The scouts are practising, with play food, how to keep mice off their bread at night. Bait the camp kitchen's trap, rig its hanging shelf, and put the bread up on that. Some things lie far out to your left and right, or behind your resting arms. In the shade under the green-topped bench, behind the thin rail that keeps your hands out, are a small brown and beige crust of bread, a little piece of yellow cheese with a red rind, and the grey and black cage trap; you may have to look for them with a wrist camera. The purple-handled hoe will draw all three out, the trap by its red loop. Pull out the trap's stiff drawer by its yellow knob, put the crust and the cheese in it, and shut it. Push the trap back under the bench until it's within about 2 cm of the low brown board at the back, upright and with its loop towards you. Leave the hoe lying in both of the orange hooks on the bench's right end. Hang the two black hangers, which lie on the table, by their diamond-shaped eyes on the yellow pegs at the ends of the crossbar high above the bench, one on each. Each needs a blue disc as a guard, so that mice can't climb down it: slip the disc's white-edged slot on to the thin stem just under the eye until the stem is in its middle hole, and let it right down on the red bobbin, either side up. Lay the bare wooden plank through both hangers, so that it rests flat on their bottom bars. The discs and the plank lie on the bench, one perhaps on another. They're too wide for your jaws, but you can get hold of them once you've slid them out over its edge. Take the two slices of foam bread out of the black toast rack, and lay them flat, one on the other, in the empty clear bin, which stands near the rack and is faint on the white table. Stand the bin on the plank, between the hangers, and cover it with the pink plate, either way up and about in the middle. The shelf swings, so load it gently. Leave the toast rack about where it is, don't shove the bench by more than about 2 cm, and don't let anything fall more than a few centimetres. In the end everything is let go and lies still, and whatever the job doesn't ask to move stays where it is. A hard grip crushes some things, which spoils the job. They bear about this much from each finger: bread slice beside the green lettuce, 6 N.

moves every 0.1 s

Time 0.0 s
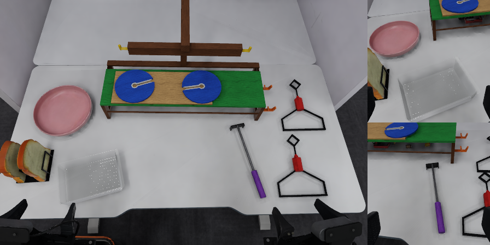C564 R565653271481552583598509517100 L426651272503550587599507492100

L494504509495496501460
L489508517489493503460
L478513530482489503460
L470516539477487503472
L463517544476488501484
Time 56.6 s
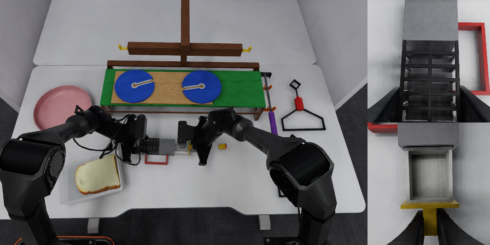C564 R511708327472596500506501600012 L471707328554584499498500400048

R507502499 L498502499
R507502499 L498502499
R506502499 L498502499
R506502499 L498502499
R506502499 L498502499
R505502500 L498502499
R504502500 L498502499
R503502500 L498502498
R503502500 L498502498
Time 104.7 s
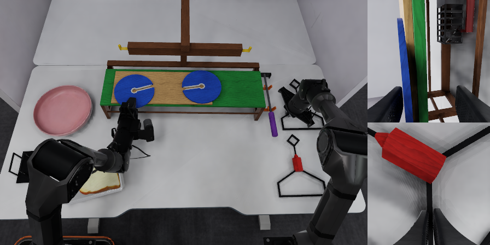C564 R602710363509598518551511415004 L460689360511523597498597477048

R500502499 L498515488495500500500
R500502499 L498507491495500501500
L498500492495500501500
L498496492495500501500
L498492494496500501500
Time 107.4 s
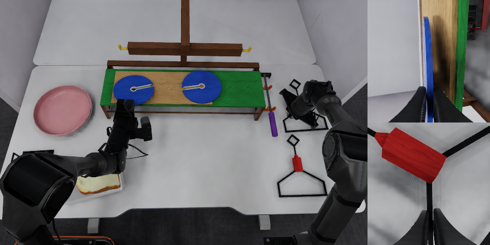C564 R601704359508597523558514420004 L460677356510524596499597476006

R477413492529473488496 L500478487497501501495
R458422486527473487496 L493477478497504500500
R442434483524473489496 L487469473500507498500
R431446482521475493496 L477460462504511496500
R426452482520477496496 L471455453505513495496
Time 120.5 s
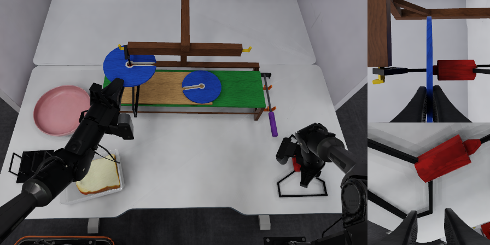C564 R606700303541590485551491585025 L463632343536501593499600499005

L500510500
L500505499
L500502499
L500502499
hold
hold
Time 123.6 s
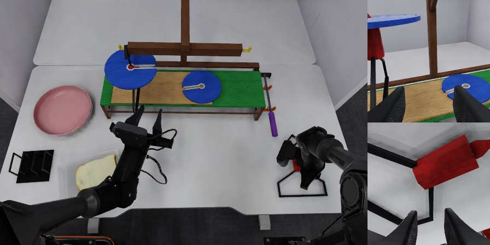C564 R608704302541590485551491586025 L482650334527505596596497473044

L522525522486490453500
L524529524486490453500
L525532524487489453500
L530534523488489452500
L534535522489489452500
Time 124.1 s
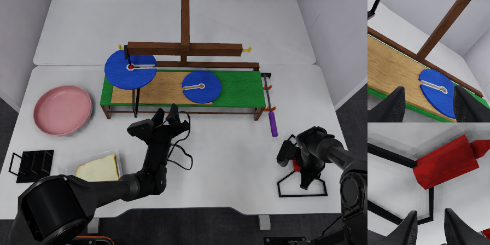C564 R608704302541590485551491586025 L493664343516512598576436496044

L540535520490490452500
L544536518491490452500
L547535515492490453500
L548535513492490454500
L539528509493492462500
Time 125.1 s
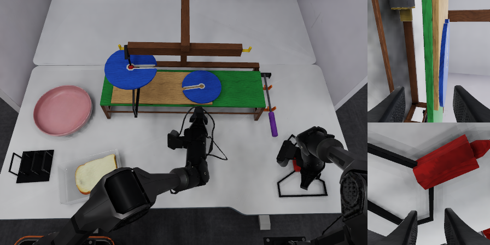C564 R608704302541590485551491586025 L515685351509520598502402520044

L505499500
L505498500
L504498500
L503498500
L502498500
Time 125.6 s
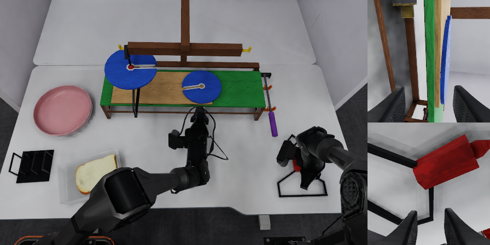C564 R608704302541590485551491586025 L516685351510521597501402521044

L501498500
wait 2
R504508500 L501498507
R507516498 L502498515
R509521498 L502499526
R509521498 L500503534
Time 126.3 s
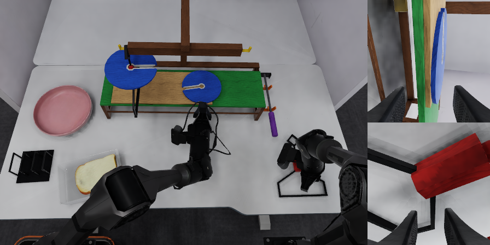C564 R610709301541590484551491586025 L518683355511521597500402521044

R506514500 L498505538501499502500
R503506501 L499505537
R501501501501500500474 L500504530
R500501501501501500474 L500504523
R499501500501500500488 L500504514
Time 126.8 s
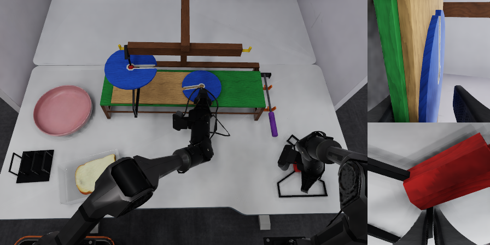C564 R611711302541590485551491585004 L519683367510520598500402520044

L499505507
L499512504
L498519503
L498522503
L497521503
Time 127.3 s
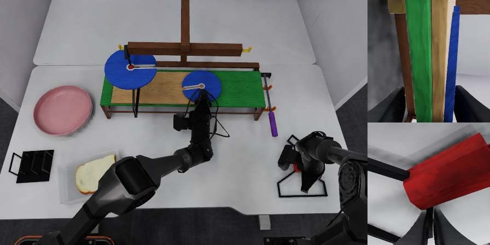C564 R611711301542590485551490585004 L520687368511520597501402520044

L497513503
L496512502
L496512496
L496513489
L495513484
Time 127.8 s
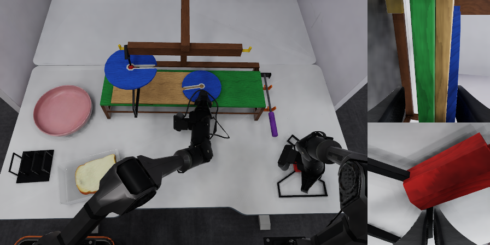C564 R611711301542590485551490585004 L519687367510518598501402518044

L495513480
L497513478
L498513477
L498513478497501501500
L498513479497500501500
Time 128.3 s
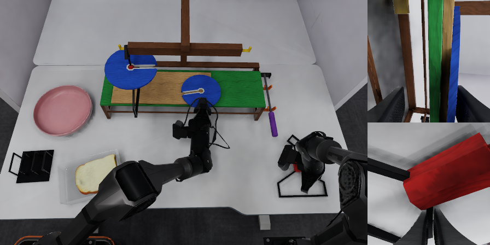C564 R611711301542590485551490585004 L519687360510518598501402518045

L498513485497500501500
L498513491
L497505494
L496498494
L497494495
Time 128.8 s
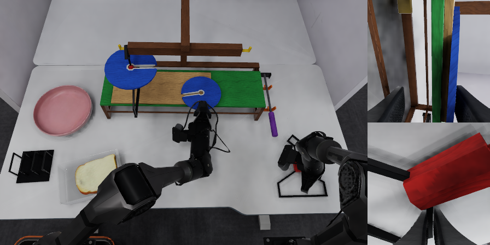C564 R611711301542590485551490585004 L519687358510519598501402519045

L498490496
L498486495
L498484493
L498489494
L498495496
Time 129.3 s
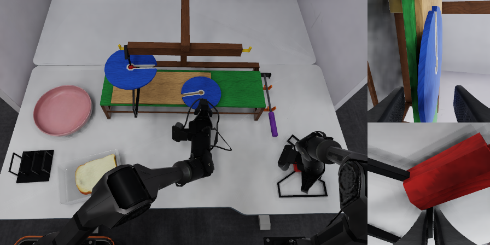C564 R611711301542590485551490585004 L519682356510520598501402520045

L498500498
L497502499
L498501499
L498501499
L498501499
hold
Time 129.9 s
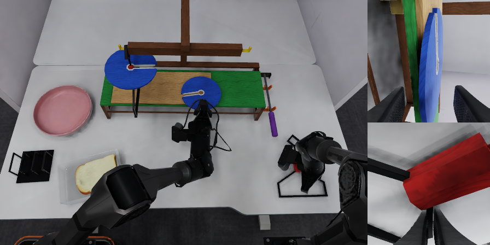C564 R611711301542590485551490585004 L518682355510520597502402520045

hold
hold
hold
R498490501502499500496 L500499501500500499463
R498479502504498500496 L500499501500500499463
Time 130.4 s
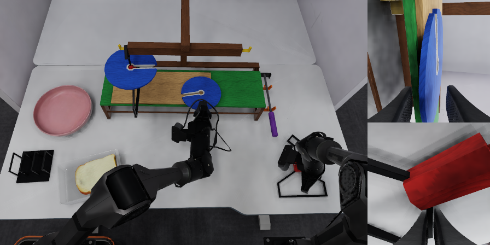C564 R611710301542590486551489585005 L518682355510520597502402520021

R492466514517492502496 L499491497500500500470
R487458524528487503496 L498482495500500500489
R478457534537482506496 L497476490500500500495
R472458543541478507496 L497477486
R462460546542475511496 L497471474500504501500
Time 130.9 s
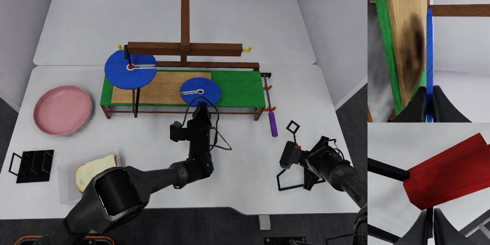C564 R604696311535589531536457583005 L517674352510520597501402520005

R455461546541474514496 L497461464502507501500
R450458545540474517496 L495453452504510500496
R449455545539474518496 L496448445506513500496
R450448545535471518496 L495446441508514499496
R452442545532469517496 L494444441509515498496
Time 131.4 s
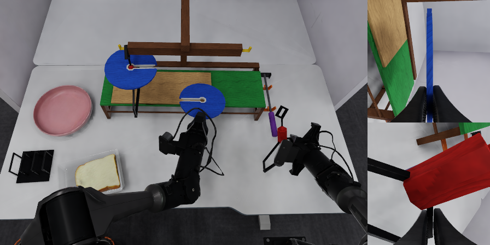C564 R586682328496564577523426563005 L514655331526517595505401516005

R450442541523464517496 L492444441510515497496
R448442539517459517496 L490443441510516496496
R448443536510457518496 L491448446510515496496
R448445533506456518496 L492453452510514497496
R449445534506463517496 L494466465509510498496
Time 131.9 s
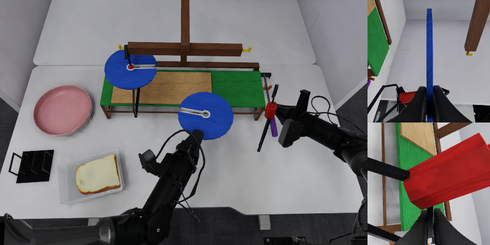C564 R566662345441541569510418557005 L510635308547505588501400506005

R448444535507470517496 L496475475507507498496
R454453537507481513496 L498485487505503499496
R463461539506490510496 L499491495504501500496
R475473538505497506496 L499494499503500500496
R482479538504500504496 L499495500
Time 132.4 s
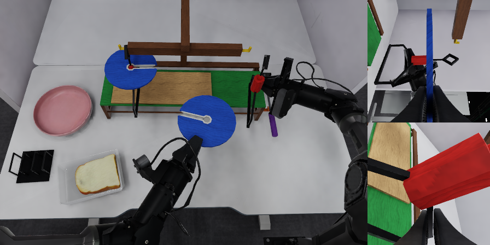C564 R552651358422529555508417555005 L510631304552502586500400503005

R483484528503502502496 L499495500
R481487518503503502496 L500495501
R486488510503503502496 L500496501
R492487508503502502496 L500497501
R498489507503502501496
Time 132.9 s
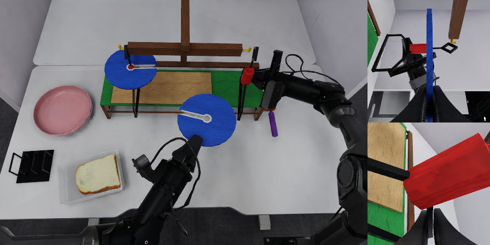C564 R545650364421528555508417554005 L509630304552500586499400501005

R500489506503502501496
R500489507503502501496
R500489507503502501496
R501490506503502501496
R500492504
R500495502
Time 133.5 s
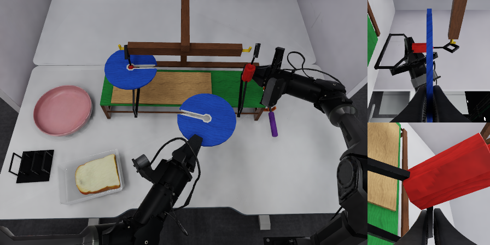C564 R546648366422526557510416553005 L509630304552500586499400500005

R499497500
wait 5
R495498500
R491497500500501501496
R487499500
R486501499
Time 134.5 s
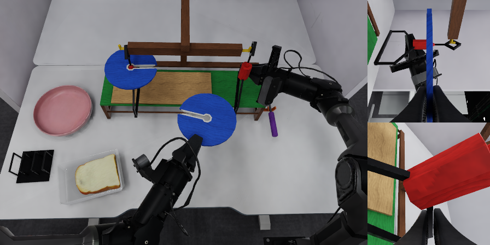C564 R543646366422525558511415552005 L509630304552500586499400500005

R485504499
R485504498
R490503499
R495502499
R499502499
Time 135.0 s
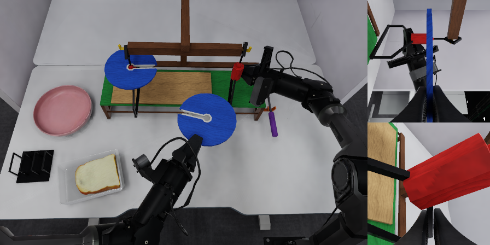C564 R538647366422525558511415552005 L509630304552500586499400500005

R500502499
R500502498
R500502498
R500502498
hold
hold
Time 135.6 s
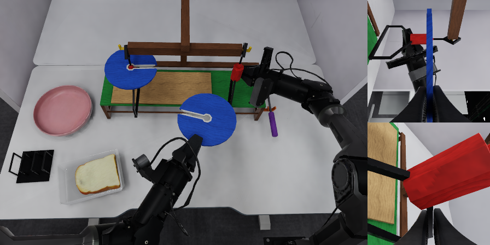C564 R538648366422525558511415552005 L509630304552500586499400500005

hold
hold
R500506500
R500512500
R500511500
R500509501
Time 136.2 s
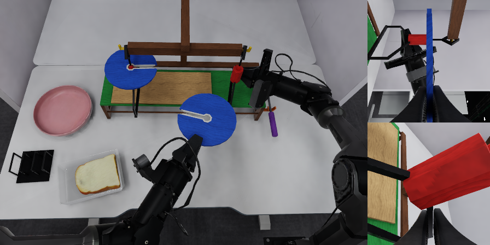C564 R538649366423525558511415551005 L510630304552500586499400500005

R500507501499500500522
R500506501499500500522
R500506501499500500516
R500507501
R500507500
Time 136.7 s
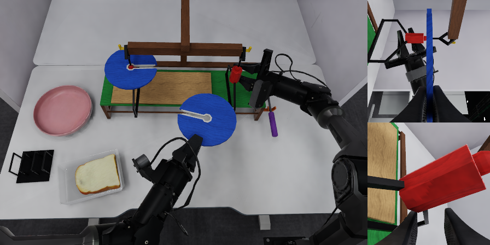C564 R538649366423524558511415551025 L510630304552500586499400500005

R500506500
R500503500
R509499494
R517496489
R526494482496501504500
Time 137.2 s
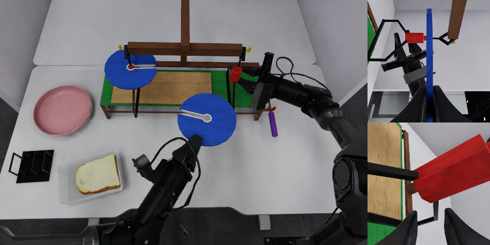C564 R540651365423526558512416553025 L510630304552500586499400500005

R531491477493503508500
R526495478484508517500 L508494503502503501496
R518501481476512524500 L516487507504506501496
R512505485472514530521 L529478512506511502496
R510505488471516532521 L537473514507514503496
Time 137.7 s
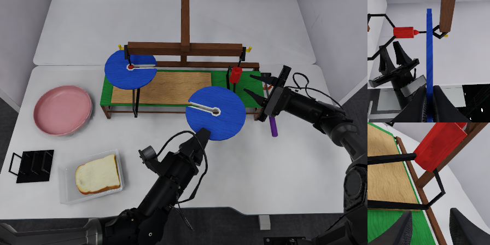C564 R549654356426522563541440569041 L515625306557496582500400495005

R511505489471517533510 L543470513507515503496
R512504489471517533500 L544469511506514503496
R513505490472518533500 L546475512503510503496
R514506490472518533500 L548481514500506503496
R515507490473518533500 L548492520499501503496
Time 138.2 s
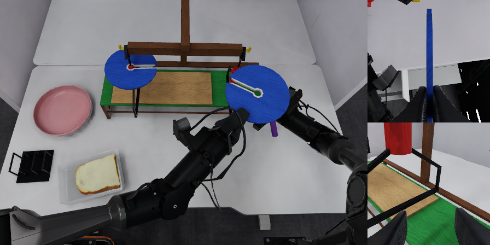C564 R552659352434517573574497568046 L535613312568492573502401487005

R516508490473518532500 L546500524497497503496
R517509490473519532500 L540507532497493502496
R516509490473519533500 L537509536497491500496
R516510490473519533500 L532515539496489498496
R515511490474519533500 L527519541495488497496
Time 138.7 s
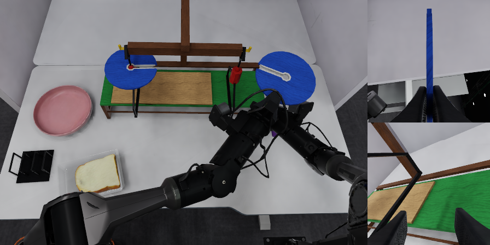C564 R558665347447519582575555536046 L553617324561494579504401490005

R514512489474519533500 L517526538492488495496
R513512488475519534500 L510531534490490494496
R512513488476520534500 L496522524492493495496
R511513488476520534500 L485511515495496496496
R511513488477520533500 L485500508498498497496
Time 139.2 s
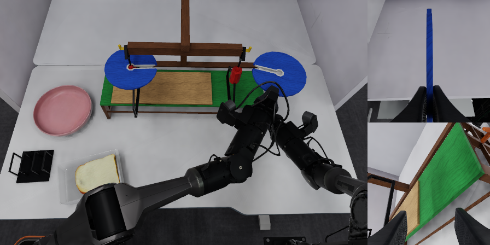C564 R563672342461527588543590491046 L556628335552501586502400499005

R510513488478519533500 L489495503499499497496
R508510490483516526500 L494490500
R506507493488512520500 L495490499
R503501496494507511500 L496490499
R501498498498503505500 L496490499
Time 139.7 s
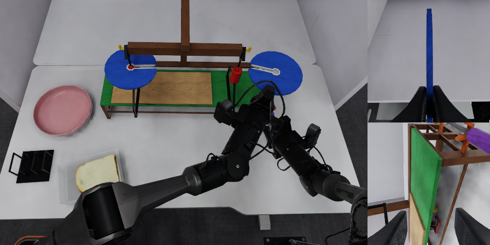C564 R566676339469534589509594467046 L555628336551500586501400500005

R499496499 L497492499
R499496500 L498496499
R498496500
R499496500
R499496500
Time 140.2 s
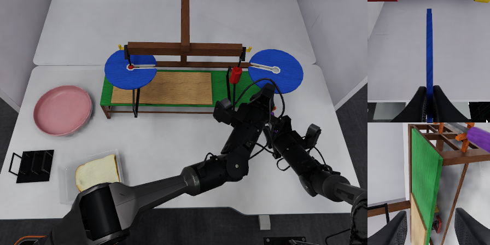C564 R566676338469534589508594467046 L554626336551500586499400500005

R499497500
hold
hold
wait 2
L494500501
L488500503
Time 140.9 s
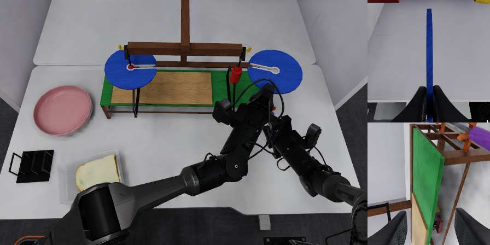C564 R566675338469534589508594467046 L553627336551500586500400500005

L482500504
L480499506
L478499506
L477499506
L477500505
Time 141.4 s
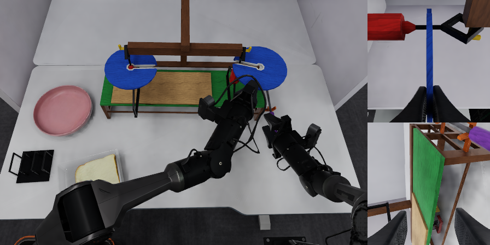C564 R566675338469534589508594467046 L544627339550499587499400500005

L477500505
L478501505
L478501505500502501496
L480501505
L482501504
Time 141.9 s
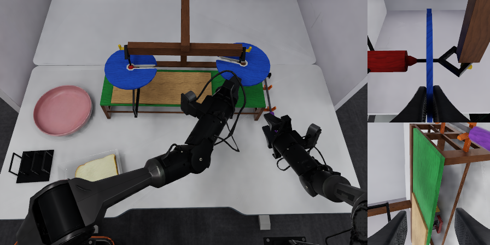C564 R566675338469534589508594467046 L534626341550499586499400499005

L490501502
L496501501
hold
L502502499
L502508499
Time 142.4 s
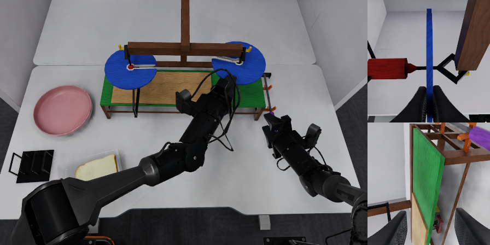C564 R566675338469534589508594467046 L531626342551499586499400499005

L502514500
L502518500
L502520501
L501516502
L501512502
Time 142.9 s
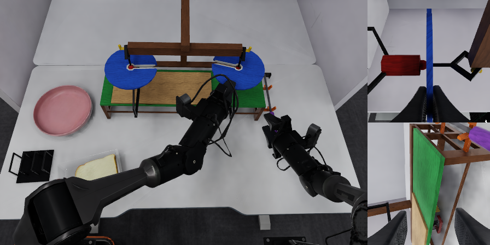C564 R566675338469534589508594467046 L532631341552500585499400500005

L500507502
L500505502
L500506502
L501505502
L501504501
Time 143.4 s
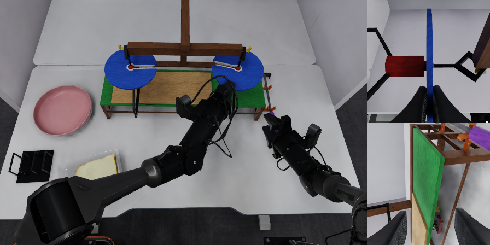C564 R566675338469534589508594467046 L532632342552500586500400500005

L500502501
hold
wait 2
L500499500500500500520
L500499500500500499520
L500500500500500500514
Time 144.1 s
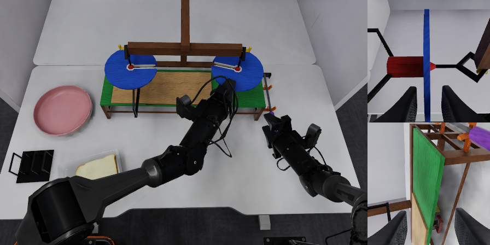C564 R566675338469534589508594467046 L532632342551500586500400500022

hold
hold
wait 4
R490502495499500500500 L495501491
R480503490497500499500 L491501482
R463507481495499499500 L484502472
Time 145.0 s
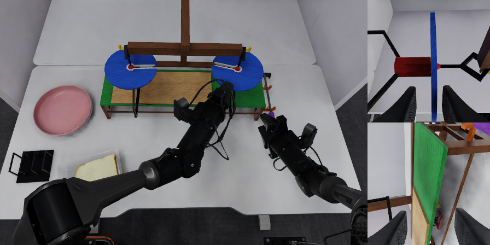C564 R561675337467534588509594467046 L530634339551501586502400500024

R452513473493499499500 L480499466
R442518471495498499500 L471509472505501504500
R439520474497498499500 L464520480509501510500
R437519489504501499500 L455534489513502517500
R436517503511504500500 L448542495516503521500
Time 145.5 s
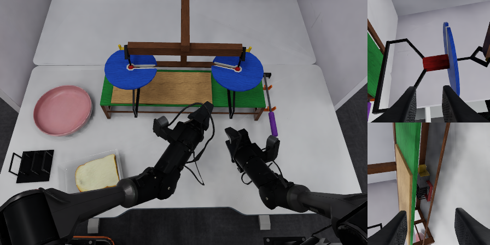C564 R537680329462538584511592463046 L518641331553501585513401493024

R435511518516506501500 L444545498516505524519
R435506527519507502500 L443545498515506525519
R435505532512506501500 L444544498512508527510
R436506534505506500500 L443545499509508529500
R443506534497504498500 L442548500506509532500
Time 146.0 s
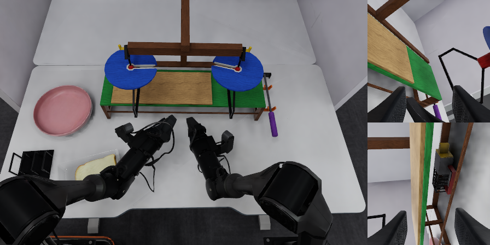C564 R505683342468522592507598479046 L490663332558508581550418472042

R449510531491502497500 L441549501503509533500
R464513523489500496500 L440547505500508535500
R475514517490499496500 L438545508498507536500
R489513509493499496500 L434542514495505538500
R497511504496500497500 L432535518495504538500
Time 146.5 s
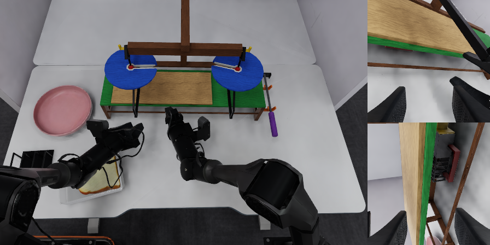C564 R491685350467532589508595469046 L463682337555536575580450466042

R503510502498501497500 L430526523495503538500
R505508502 L428521525495502538500
R504507502 L426519525493501538500
R504507502 L425519524492500537500
R503506502 L430521520491498534500
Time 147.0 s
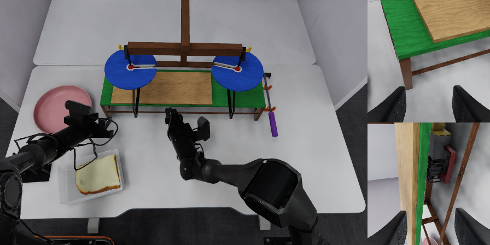C564 R491686350468533589509594468046 L434690349531563571593495464042

R503504502 L435523517491496531500
R502501501 L451521511492495523500
L463517506493495517500
L480511503496497509500
L489506501498498505500
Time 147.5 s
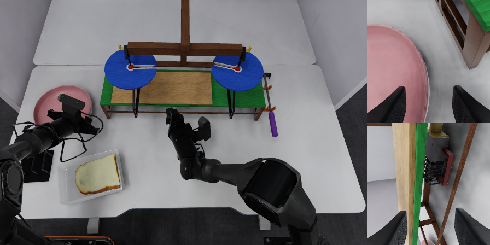C564 R492687350469534589510594468046 L418696353510574566592518466042

L495503501
L497501501
L497501501
L498501501
L498501501
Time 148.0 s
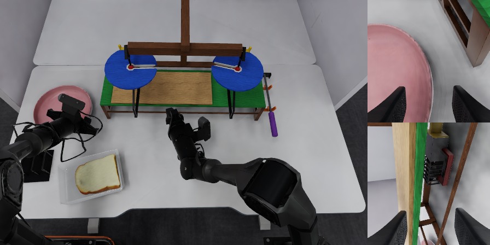C564 R492687350469534589510594468046 L417697353508574566592520466042

hold
hold
hold
hold
R497500508
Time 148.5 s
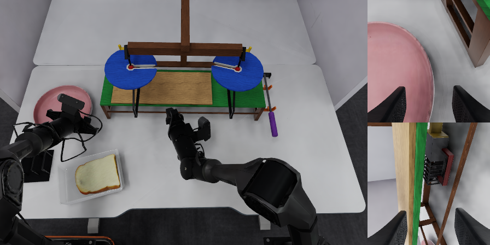C564 R491687350469534589510594468046 L417697353508575566593519468042

R494500516
R491500527
R489502532
R487503535
R487503535
